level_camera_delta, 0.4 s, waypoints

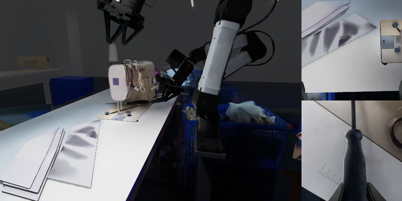R 67 208 850, -57 82 0, -31 -22 92, 23. L -96 -40 560, -44 89 11, 26 1 97, 98. Camera 265, 0 25 97, 100 0 0

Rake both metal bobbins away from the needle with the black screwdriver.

R490492509504506507477
